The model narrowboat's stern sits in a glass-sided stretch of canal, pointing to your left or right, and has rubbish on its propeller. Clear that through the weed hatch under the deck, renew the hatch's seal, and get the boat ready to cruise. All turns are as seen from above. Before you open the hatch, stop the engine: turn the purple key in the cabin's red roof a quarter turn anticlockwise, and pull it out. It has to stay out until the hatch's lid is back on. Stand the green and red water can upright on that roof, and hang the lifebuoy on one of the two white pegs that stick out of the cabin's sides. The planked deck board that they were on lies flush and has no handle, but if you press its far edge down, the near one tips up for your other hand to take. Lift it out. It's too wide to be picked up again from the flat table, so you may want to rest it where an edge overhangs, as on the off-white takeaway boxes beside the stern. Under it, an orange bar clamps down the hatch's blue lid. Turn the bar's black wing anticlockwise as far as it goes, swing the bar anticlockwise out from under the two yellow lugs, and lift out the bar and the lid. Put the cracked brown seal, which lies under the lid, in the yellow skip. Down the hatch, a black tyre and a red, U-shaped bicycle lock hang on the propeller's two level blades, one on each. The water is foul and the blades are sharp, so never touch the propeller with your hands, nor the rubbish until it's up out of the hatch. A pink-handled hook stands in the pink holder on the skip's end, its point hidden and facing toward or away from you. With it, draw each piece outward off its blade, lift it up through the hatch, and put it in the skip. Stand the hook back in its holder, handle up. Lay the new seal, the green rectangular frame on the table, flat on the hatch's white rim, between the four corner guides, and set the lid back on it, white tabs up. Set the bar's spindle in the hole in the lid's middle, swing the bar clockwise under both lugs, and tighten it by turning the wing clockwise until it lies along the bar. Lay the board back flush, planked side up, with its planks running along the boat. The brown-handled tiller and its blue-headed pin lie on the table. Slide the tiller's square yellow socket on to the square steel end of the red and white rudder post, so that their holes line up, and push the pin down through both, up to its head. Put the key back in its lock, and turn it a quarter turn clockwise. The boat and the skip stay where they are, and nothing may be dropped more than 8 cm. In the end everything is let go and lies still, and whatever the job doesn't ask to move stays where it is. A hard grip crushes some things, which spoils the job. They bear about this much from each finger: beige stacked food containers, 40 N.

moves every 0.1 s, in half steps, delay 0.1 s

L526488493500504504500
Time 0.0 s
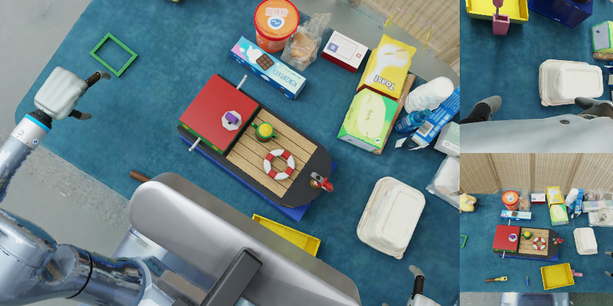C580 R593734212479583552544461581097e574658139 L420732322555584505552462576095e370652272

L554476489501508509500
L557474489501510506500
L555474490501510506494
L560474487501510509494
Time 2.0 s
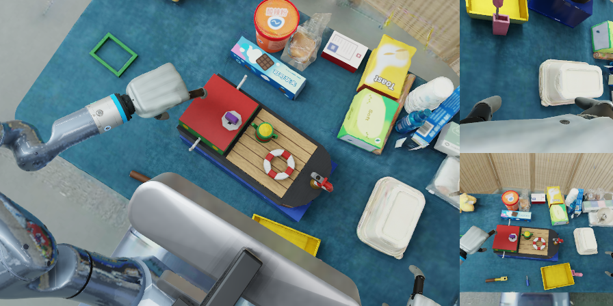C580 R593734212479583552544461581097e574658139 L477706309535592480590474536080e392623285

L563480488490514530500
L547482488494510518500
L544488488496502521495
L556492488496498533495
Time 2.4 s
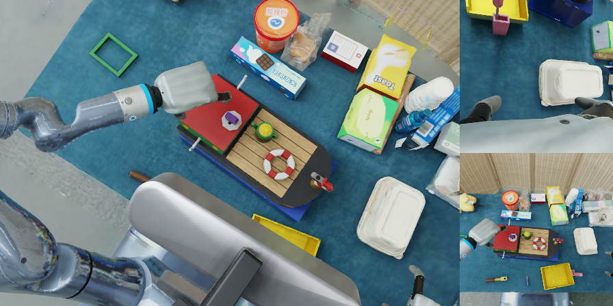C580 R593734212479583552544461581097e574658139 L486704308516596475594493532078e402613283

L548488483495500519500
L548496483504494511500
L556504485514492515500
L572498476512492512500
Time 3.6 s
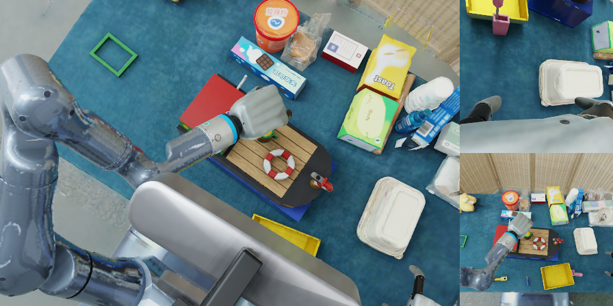C580 R593734212479583552544461581097e574658139 L515707301504600495594498534070e445612283

L515506493
L515504493499504503500
L513506494
L513506494
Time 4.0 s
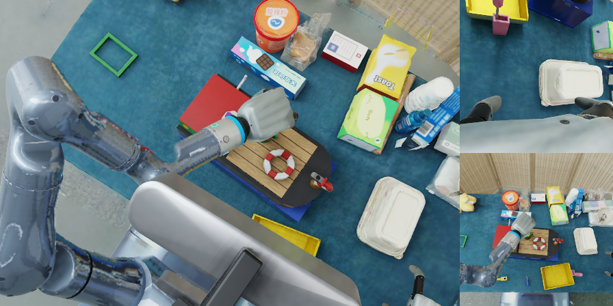C580 R593734212479583552544461581097e574658139 L518708301503600495594499533070e447613283

L510506494501502502500
L507502496
hold
hold
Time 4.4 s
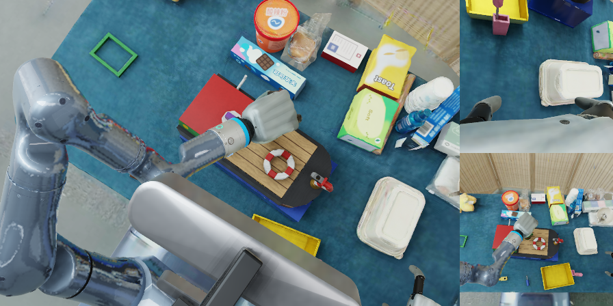C580 R593734212479583552544461581097e574658139 L519708300502600496595500532070e449614283

hold
L498520497498498501500
L496538493498494501500
L494546494500496500494
L497538499500498500494
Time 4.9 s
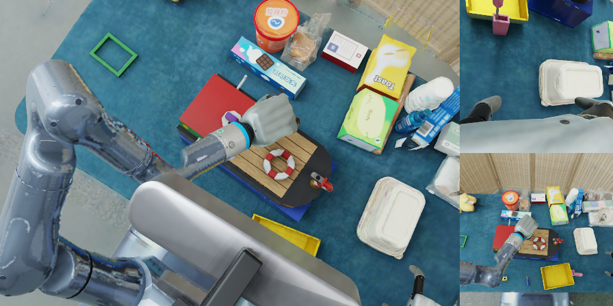C580 R593734212479583552544461581097e574658139 L519715299502600495594500534065e452618284

L497530502
L498520501
L498518501500498500495
L501516502502498499495
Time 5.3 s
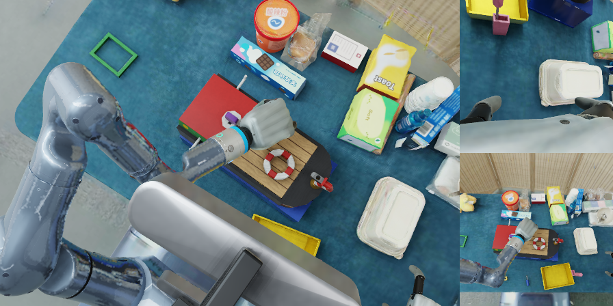C580 R593734212479583552544461581097e574658139 L519719299502600495594500534061e455623285

L498516501
L498514501
L499512503
L499512503
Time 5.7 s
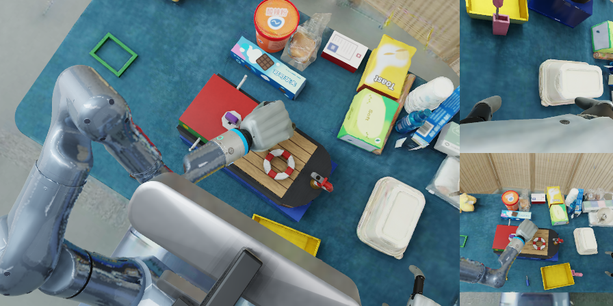C580 R593734212479583552544461581097e574658139 L519722299502600495594500535059e456626286

L499510503500500500486
L501506502500500500486
L500502500500500500460
L500502500500500500460
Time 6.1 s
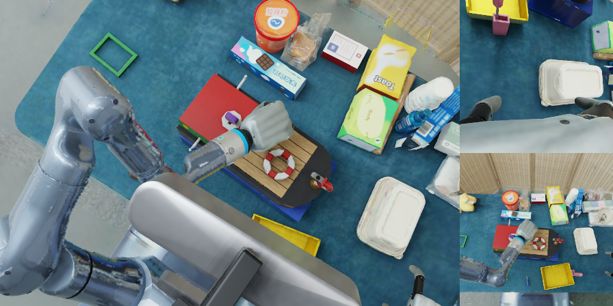C580 R593734212479583552544461581097e574658139 L519723299502600495594500535037e457627286

L498502501500500500468
L498502501500500500468
L498502501498500501468
hold
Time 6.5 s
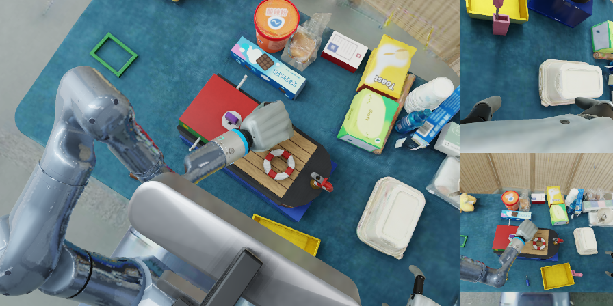C580 R593734212479583552544461581097e574658139 L519723299502600495594500535037e457627286

hold
hold
hold
L498476501
L497450502
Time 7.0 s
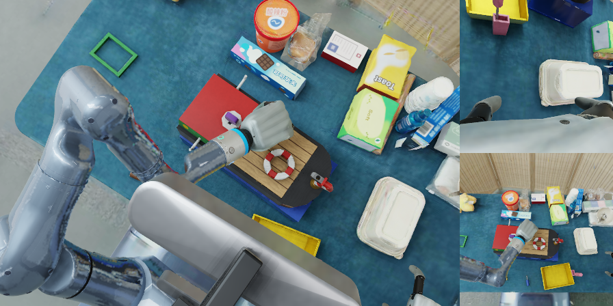C580 R593734212479583552544461581097e574658139 L518723299500600494594502535037e454624285

L493418511
L485404521
L469412537
L457426545
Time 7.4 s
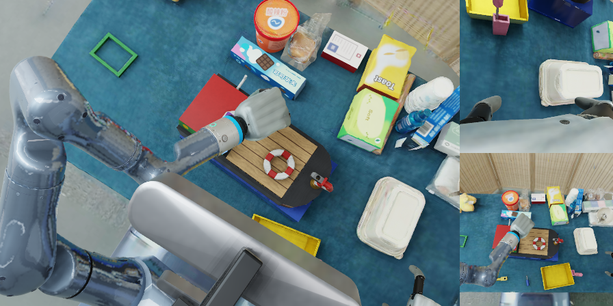C580 R593734212479583552544461581097e574658139 L514706303501600494594501535037e443612284

L448464553
L450496553
L454512544
L457516545
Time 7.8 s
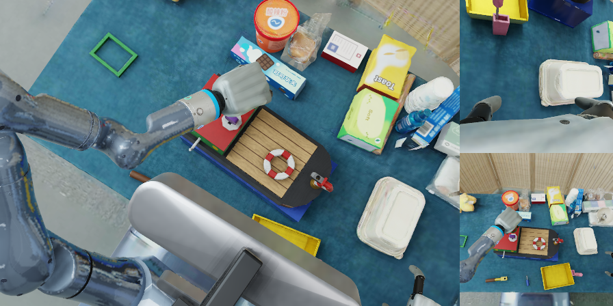C580 R593734212479583552544461581097e574658139 L503703313501600494594501535037e429609285

L457524545
L461526540
L480514521
L488514514
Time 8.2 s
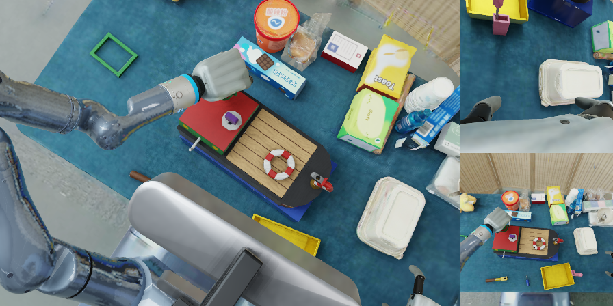C580 R593734212479583552544461581097e574658139 L495709321501600494593501536037e422613288

L489516516
L485518518
L489514513
L493510511
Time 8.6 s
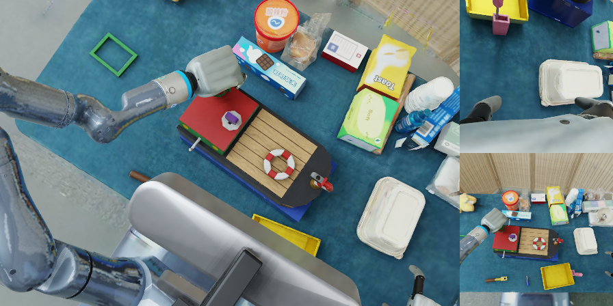C580 R593734212479583552544461581097e574658139 L492713324501600494594501535037e420616290

L499504505
L505504501
L507506500
L505508501
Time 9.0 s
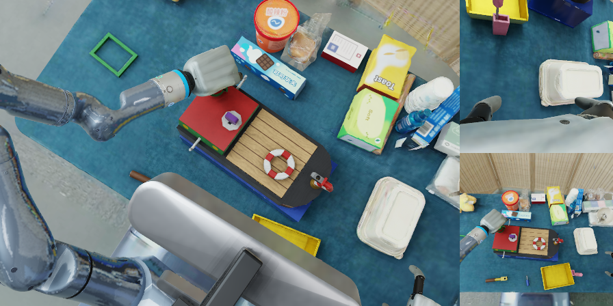C580 R593734212479583552544461581097e574658139 L491715324501600494594501535037e419618292

L504508502
L504504502
hold
hold
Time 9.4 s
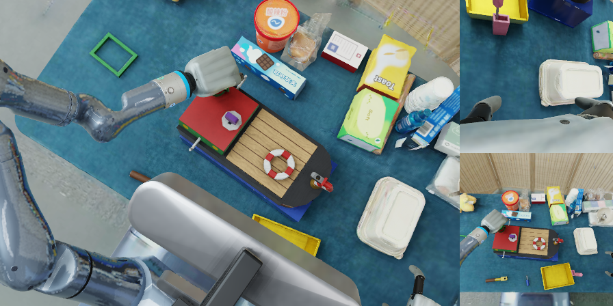C580 R593734212479583552544461581097e574658139 L492716325502600495594500535037e419619292

hold
L499500498
L499500498500500500514
L499498498500500500510
L499498498500500500525
L500496500500500500521
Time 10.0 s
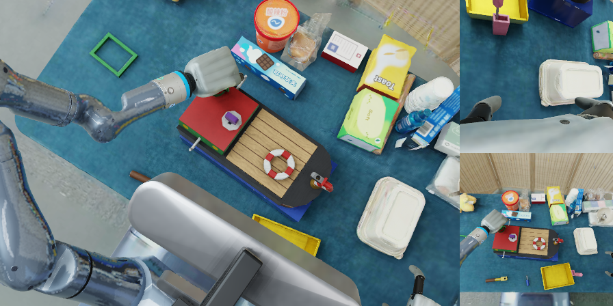C580 R593734212479583552544461581097e574658139 L491716324501600494594501535045e419619292

L501494502502500499511
L504494502502500499505
L504496502
L504496502
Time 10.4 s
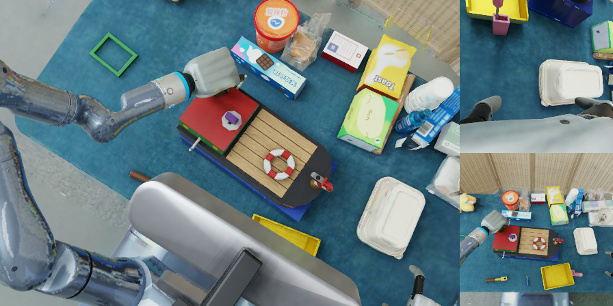C580 R593734212479583552544461581097e574658139 L491716324501600495594501535053e419619292

L503496501
L503496501
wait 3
L505470492499498503505
L511442487500498507505
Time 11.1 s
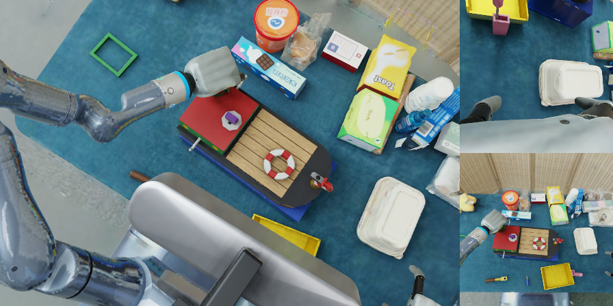C580 R593734212479583552544461581097e574658139 L491713324500600495593502535054e422616290

L528452469497492518508
L537478450493486527508
L532492453492490519506
L531496455494488520508
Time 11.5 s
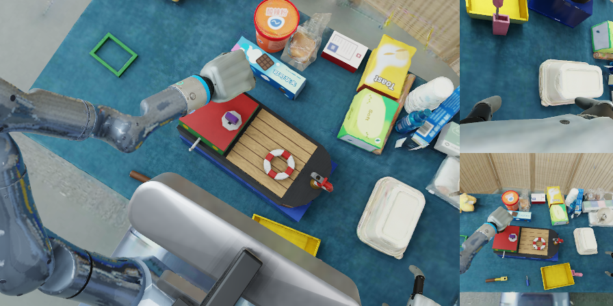C580 R593734212479583552544461581097e574658139 L498706317487599492590515541058e435604279

L536502451494484529508
L538500451492490519506
L534502452492490519509
L512510462492486526509
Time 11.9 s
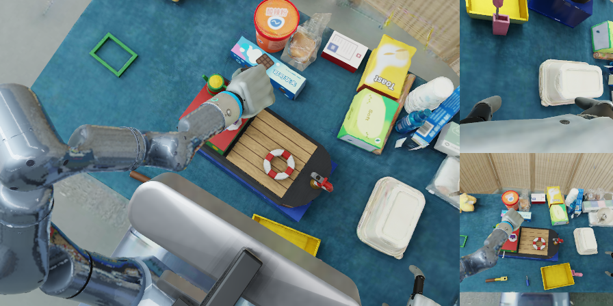C580 R593734212479583552544461581097e574658139 L502706310469594488581532548065e452600263

L537502452491492512506
L535498465494492506500e534512456
L546504452486496504510e504510526
L541516440478496506510
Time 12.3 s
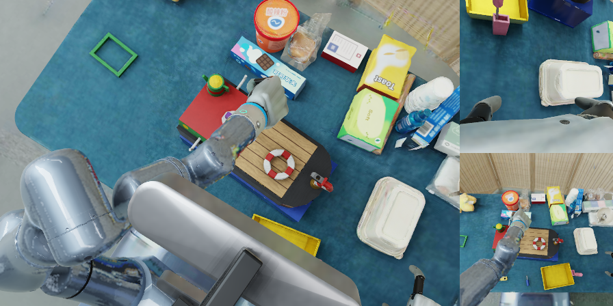C580 R593734212479583552544461581097e574658139 L511707300459590482577544546072e462602253

L541516440476498507506
L536520448474508499507
L532526453468514489507
L526522470471518483507
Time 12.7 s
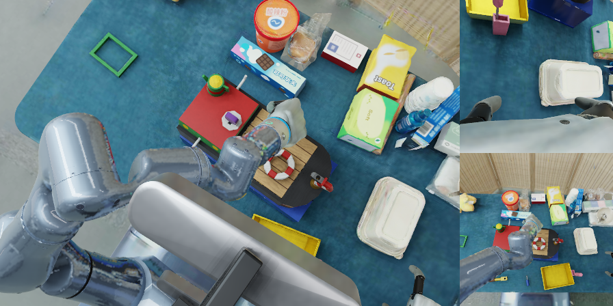C580 R593734212479583552544461581097e574658139 L517710291458586471580550533077e460606264

L525518476472520477506
L519518481474520476506e447530583
L518516484474518476505
L514516489476520475506
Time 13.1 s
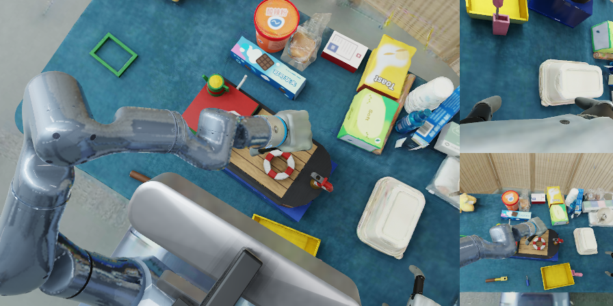C580 R593734212479583552544461581097e574658139 L522714286465586462591541510081e450613280

L513516487475518473505
L510518489474516476505
L509518492474516476505
L505518490473514479505
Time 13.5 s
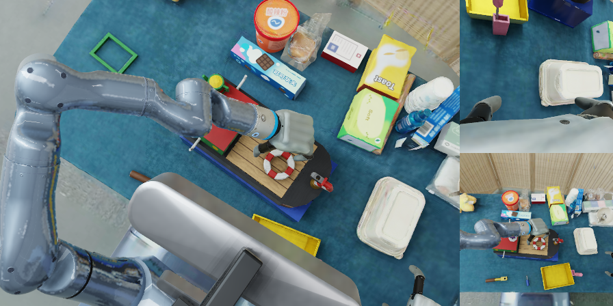C580 R593734212479583552544461581097e574658139 L525717285474586455597523488084e437631295

L504516488475510482505
L504512488479508485500
L505510490482510485505
L504510491483510487500
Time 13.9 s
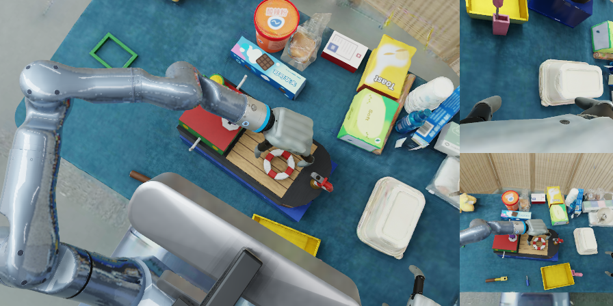C580 R593734212479583552544461581097e574658139 L526720283480582447597509477086e429653300

L504512488483510487500
L504508491487508489500e500562488
L500502493491502496500e500534493
hold
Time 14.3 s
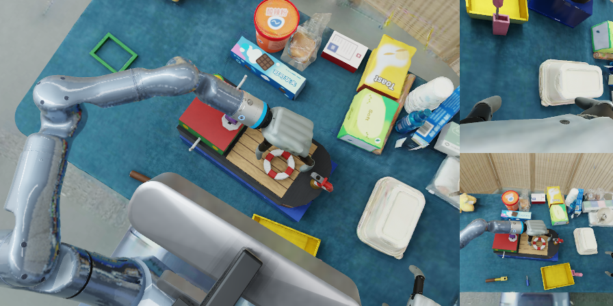C580 R593734212479583552544461581097e574658139 L527721282482579441596500472087e428664298

hold
hold
hold
L501512502
L501522502
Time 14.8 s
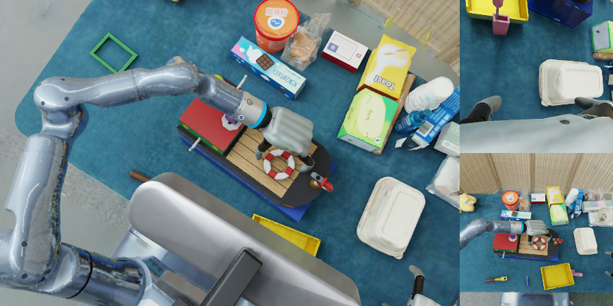C580 R593734212479583552544461581097e574658139 L527722282482579441596500472087e428666298

L500522500
L500512500
L500512500500500500495
L500514500500500500495
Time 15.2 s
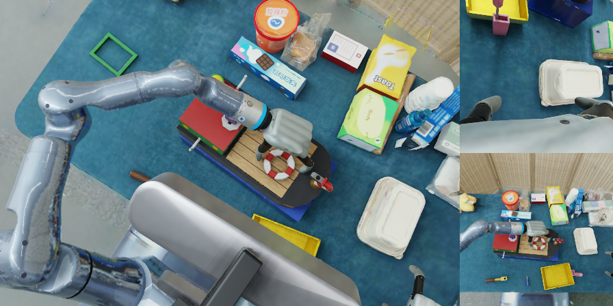C580 R593734212479583552544461581097e574658139 L527725282482579441596500472087e429668297

L500514500
L499514503
L498514501
L500508500500500500486
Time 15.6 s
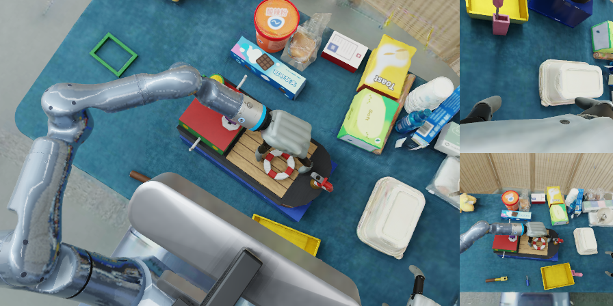C580 R593734212479583552544461581097e574658139 L527728282482579441596500472087e429669297

L500502500500500500486
L501500502500500500460
L500500500502500499460
L502500499502500499460
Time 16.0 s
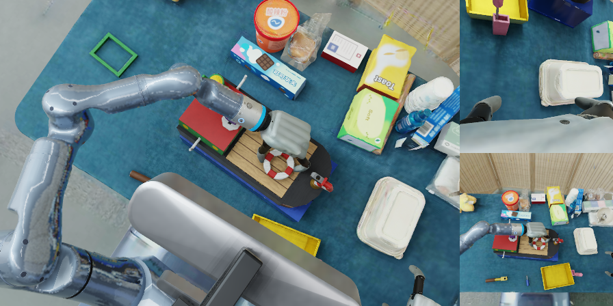C580 R593734212479583552544461581097e574658139 L527728282482579441596500471069e429670297

L501500502500498500460
L499502503500498500460
hold
hold
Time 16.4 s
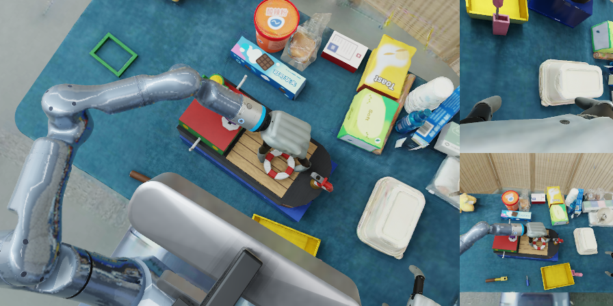C580 R593734212479583552544461581097e574658139 L527728282483579441596500472069e429670297

hold
hold
L498474501507500500490
L496448500512502500490
L493448504527504498490
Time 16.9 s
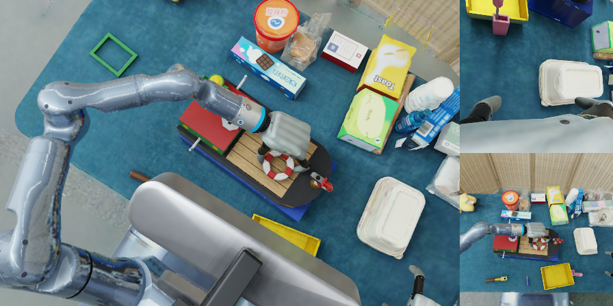C580 R593734212479583552544461581097e574658139 L527723282483581444596501472069e427664298

L488464503538502501490
L483476503542504500490
L484480508543504498490e494404501
L474482504542504496490e502378487
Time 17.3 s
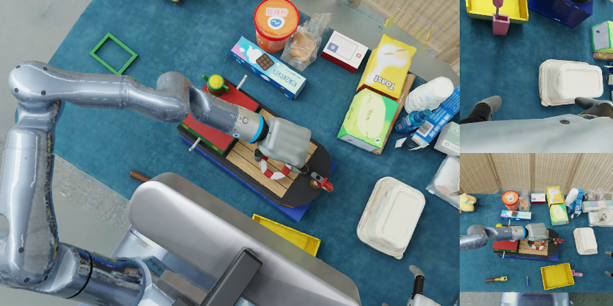C580 R593734212479583552544461581097e574658139 L523717280481592466596509472069e424646300

L473486505541510494490
L483486510531508493490
L473486505532504490490e577352423
L454490502539504488490e593334407
